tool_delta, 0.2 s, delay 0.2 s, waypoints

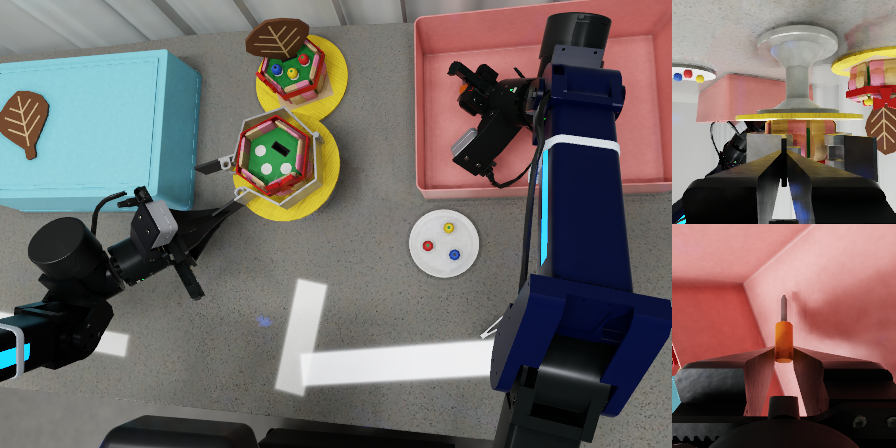R 49 678 266, -50 79 37, 70 61 -36, 15. L -283 593 100, 78 36 51, -54 -1 84, 4. Camera 726, -20 97 14, 98 21 0

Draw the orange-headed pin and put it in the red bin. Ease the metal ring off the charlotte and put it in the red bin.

R500500500500500500485 L483500493500501500496
